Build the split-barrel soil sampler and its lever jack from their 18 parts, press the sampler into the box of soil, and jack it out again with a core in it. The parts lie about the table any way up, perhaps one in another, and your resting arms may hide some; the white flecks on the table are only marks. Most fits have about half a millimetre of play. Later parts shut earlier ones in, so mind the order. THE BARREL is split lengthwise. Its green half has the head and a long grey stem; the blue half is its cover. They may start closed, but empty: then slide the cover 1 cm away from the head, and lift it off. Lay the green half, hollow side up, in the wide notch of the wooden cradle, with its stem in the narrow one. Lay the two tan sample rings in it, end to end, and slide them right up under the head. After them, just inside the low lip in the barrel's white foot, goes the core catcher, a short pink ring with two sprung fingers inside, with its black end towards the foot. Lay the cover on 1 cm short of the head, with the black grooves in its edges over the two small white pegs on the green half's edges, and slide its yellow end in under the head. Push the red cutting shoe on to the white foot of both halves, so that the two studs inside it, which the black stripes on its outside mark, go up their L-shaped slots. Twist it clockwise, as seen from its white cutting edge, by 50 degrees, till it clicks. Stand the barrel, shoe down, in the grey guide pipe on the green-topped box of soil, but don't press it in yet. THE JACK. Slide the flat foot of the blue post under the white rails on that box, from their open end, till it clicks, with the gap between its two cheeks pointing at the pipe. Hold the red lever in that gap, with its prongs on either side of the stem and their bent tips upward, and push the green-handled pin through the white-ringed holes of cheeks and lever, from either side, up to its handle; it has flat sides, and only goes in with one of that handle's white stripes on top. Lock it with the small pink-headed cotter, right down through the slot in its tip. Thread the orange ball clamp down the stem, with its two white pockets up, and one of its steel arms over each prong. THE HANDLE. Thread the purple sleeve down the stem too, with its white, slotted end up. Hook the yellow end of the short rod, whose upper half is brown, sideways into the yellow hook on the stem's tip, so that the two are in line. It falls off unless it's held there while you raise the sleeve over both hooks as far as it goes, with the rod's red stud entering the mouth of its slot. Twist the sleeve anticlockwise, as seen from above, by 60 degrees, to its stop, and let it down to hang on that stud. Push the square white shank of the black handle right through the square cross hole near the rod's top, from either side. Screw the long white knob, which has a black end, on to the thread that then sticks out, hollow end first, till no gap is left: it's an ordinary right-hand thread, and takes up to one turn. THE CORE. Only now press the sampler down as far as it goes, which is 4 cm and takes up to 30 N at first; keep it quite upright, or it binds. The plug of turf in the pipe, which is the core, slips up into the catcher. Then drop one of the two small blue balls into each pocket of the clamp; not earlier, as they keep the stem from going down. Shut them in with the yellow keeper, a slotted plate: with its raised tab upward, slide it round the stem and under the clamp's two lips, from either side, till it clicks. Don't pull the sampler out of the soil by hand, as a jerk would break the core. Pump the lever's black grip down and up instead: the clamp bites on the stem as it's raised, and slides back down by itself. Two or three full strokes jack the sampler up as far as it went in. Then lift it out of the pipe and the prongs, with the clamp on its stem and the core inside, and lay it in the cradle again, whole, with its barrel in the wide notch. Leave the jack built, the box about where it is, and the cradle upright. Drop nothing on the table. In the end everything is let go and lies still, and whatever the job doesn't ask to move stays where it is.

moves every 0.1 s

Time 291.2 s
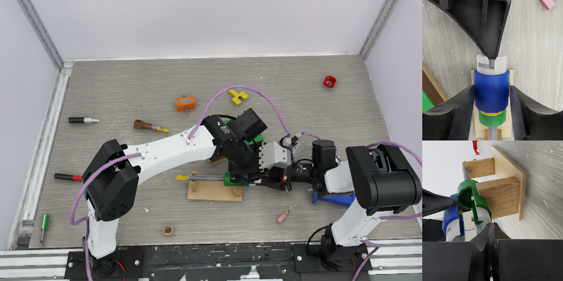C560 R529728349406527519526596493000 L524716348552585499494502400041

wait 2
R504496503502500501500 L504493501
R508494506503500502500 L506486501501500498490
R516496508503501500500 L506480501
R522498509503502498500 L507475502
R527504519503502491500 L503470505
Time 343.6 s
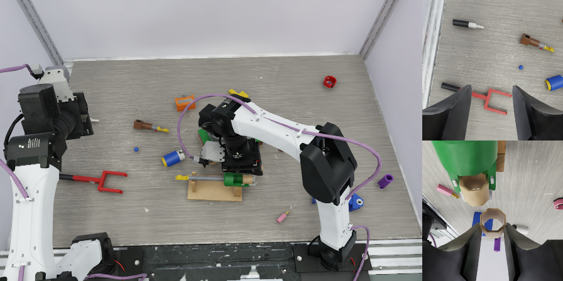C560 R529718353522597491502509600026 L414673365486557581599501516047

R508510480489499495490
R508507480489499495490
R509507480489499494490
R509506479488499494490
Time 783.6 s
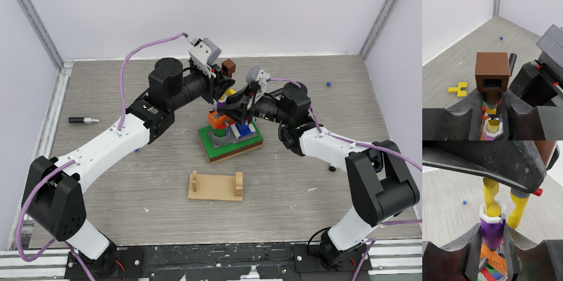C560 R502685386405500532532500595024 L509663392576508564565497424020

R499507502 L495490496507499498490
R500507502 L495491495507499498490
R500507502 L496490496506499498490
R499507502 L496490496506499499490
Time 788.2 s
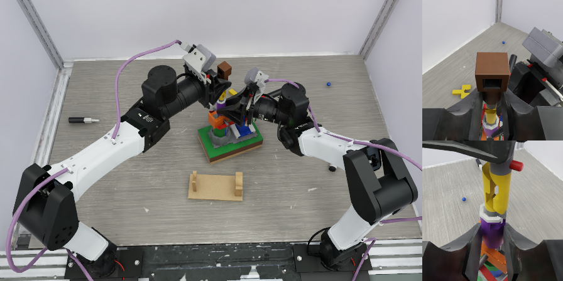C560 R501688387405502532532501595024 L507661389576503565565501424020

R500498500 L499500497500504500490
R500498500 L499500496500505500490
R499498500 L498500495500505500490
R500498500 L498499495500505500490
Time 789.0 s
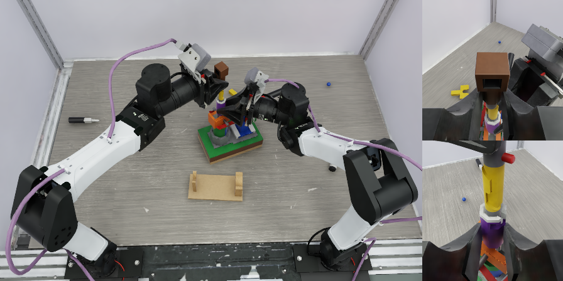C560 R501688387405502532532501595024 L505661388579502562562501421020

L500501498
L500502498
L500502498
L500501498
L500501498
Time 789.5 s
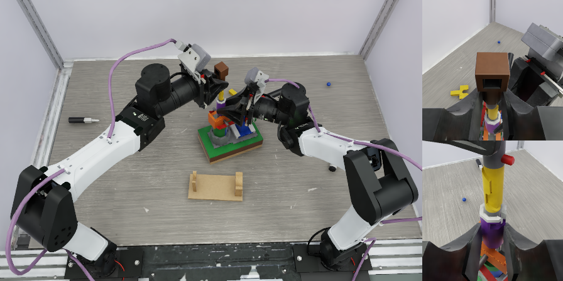C560 R501687387405502531531501595024 L505661388579502561561501421020

hold
hold
hold
hold
hold
L502502497
L503502496499501501490
L503502496
L503503496
L503502496
L503503496
L503502496
L503503496
L503502497
L502502498
L501503499
L501503499
L501502499
L501502499
L501502499
L501502499
L501502500
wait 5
R498495501501500501500
R497490501502499501500
R497490501
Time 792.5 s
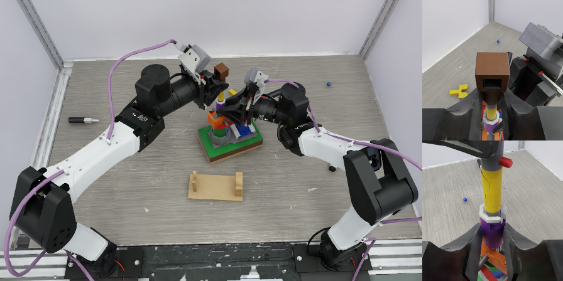C560 R501687386405501531531500595024 L505661387579503561561501421020

R498489502
R499493500
R499494500
R500493500
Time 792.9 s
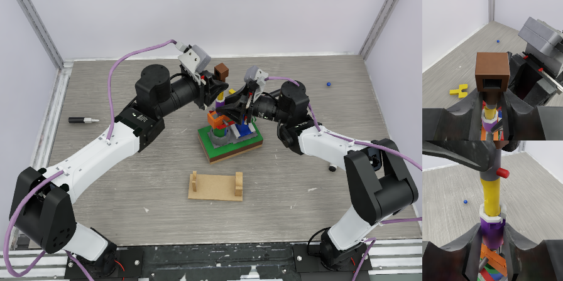C560 R501686387405501530530501595024 L505661387579503561561501421020

R500493500501500500500
R500492499
R500492499
R500491499
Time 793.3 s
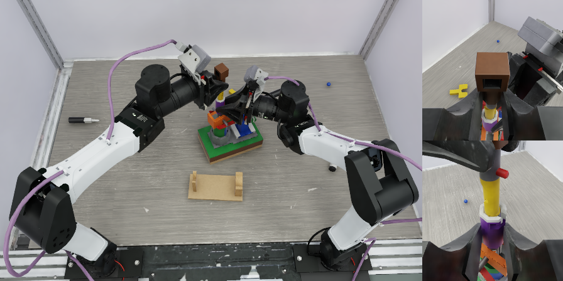C560 R501686387405502531531501595024 L505661387579503561561501421020

R500490499501500500500
R500490499
R500490499
R500490498
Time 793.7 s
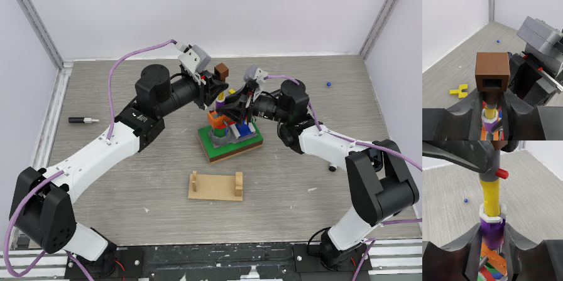C560 R501686387405503531531501595024 L505661387579503561561501421020

R500490499
R500490499
R500491499
R499492499 L499502501
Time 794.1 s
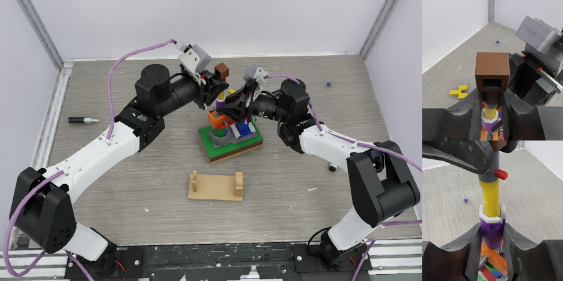C560 R501685386405503531531502595024 L505660387580502561561501420020

R499492499 L499502501
R499493499 L499503501
R499493499 L499503501
R499493499 L499503501
R499493500 L499503501
R499493500 L500503501
R499494500 L500503500
R499494500 L500503500
R499494500 L500503500
R499495500 L500503500
R499495500 L500503500
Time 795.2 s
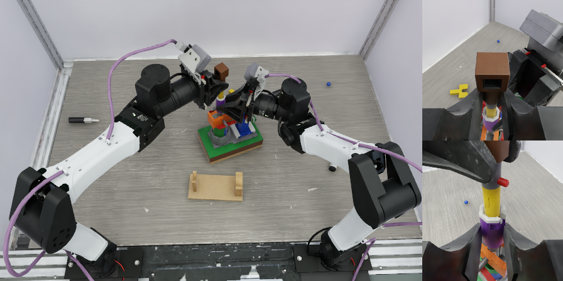C560 R501681386405501531531500595024 L505661387579503561561501421020

hold
R500516501497500498500
R500525501495500496500
R500500500500500500500
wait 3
R500497501
R499493501501500500500
R500493501
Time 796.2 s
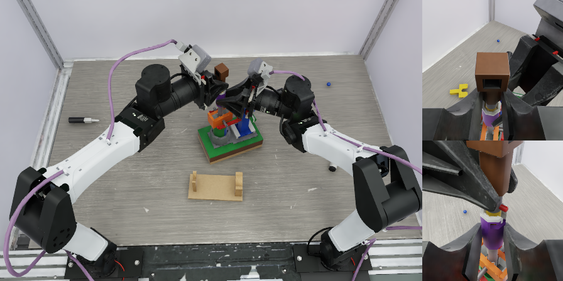C560 R501677386405497531531498595024 L505661387579503561561501421020

R500492501
R500492500
R500491500
R500491500
R500491500
R500492500
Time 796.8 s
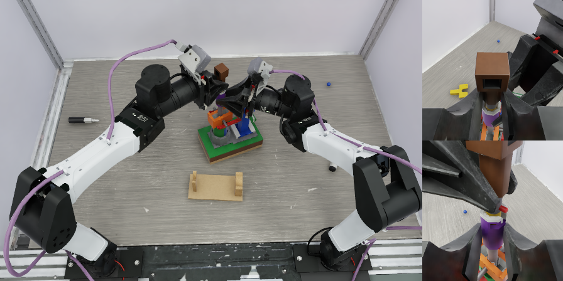C560 R501676386405497531531498595024 L505661387579503561561501421020

R500492500
R500492500
R500493499
R500495499
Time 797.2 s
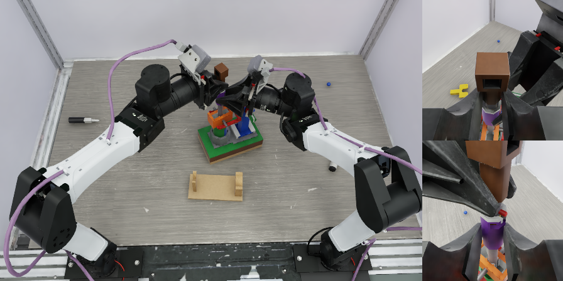C560 R501675386405497531531498595024 L505661387579503561561501421020

R500497500
hold
hold
hold
L500500500500501500514
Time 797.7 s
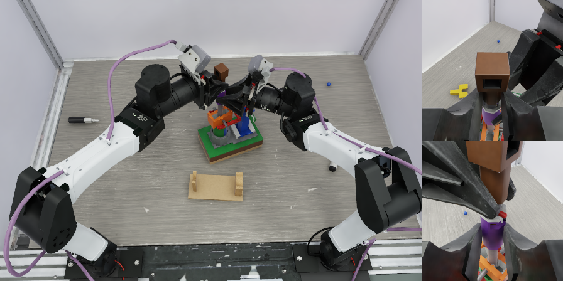C560 R501675386405497531531498595024 L505661387579503561561501421020

L500500500500501500508
L500500500500501500507
L500494502
L500491502503499499500
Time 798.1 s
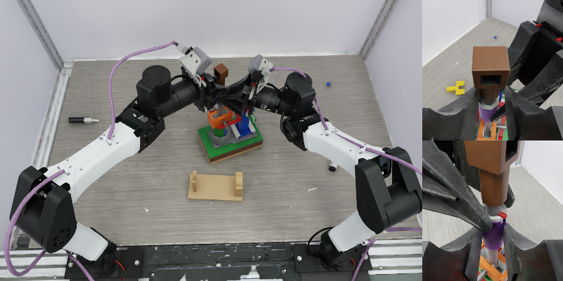C560 R501674386405497531531498595024 L505663387580505559560500420029

L500492502503499499500
L499492502
L499491503503499499500
L499491503503499499500
L499490502503499499500
L498490503503499499500
L498489503503499498500
L498489503503499498500
L499489502503499498500
L499489502503499499500
L499489502503499499500
L499489502503499499500
L499492501
L499496501
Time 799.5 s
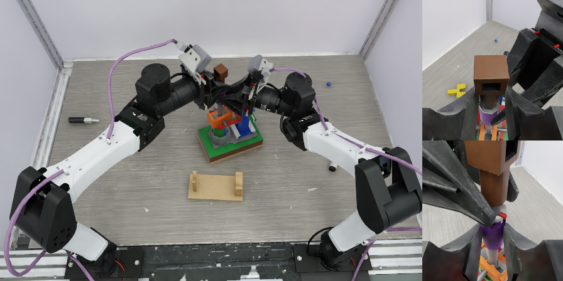C560 R501674386405496531531497595024 L506661387580503560560500420029

L499498501
L499498501
L499498500
L499498500
L499498500
L500498500
L500498500
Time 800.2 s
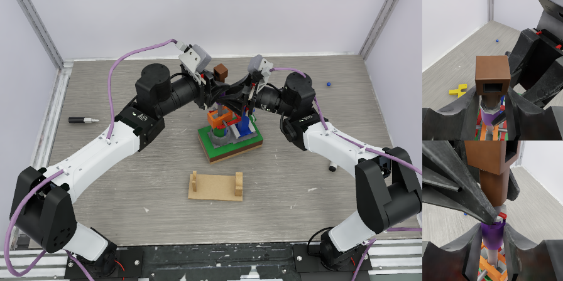C560 R501674386405496531531497595024 L505661387580503560560501420029

hold
hold
L500498499
L500497499
L500497499
L500497499
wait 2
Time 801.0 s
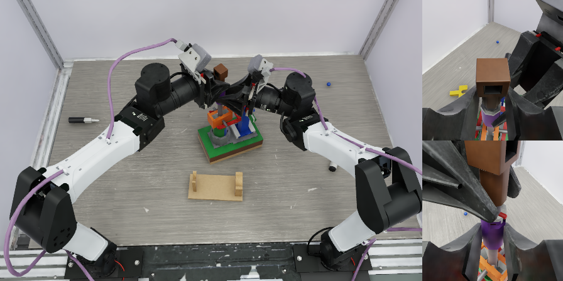C560 R501674386405496531531497595024 L505660387580503560560501420029

L499499499500500499482
L499500499500500499482
L500500499500500499486
L500500499500500500486
L499500499500500500486
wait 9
R501499500
R501496500
R500495500
R501495500
R501494500501500500500
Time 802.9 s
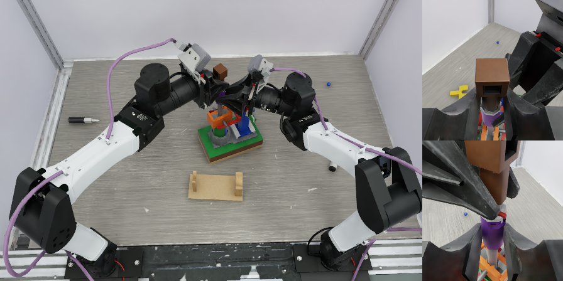C560 R501674386405496530530497595024 L505660387580502561560501420025

R501492500
R501492500
R501491500
R501490500
R501490500501500501500
R501489500
R501490500
R501490500
R501490500
R501490500
R501490500
R501490500
R501490499
R501491499
R500493499
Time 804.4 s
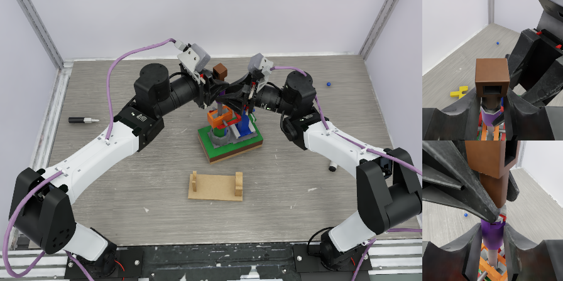C560 R501673386405496530530496595024 L505659387580502560560502420025

R500496499 L501502501
R500497499 L501503501
R500497500 L501503501
R500497500 L501503501
R500497500 L501503501
R500498500 L501503501
R500498500 L500503501
R500498500 L500503501
R500498500 L501503501
L501502501
L500502501
L500502501
L500502501
L500502501
R500497500 L500502501
R500495500502500501500 L500502501
R500494500 L500502501
R500494499 L500502500
R500493499 L500502500
R500492499 L501502500
R501492499 L500502500
R501492500
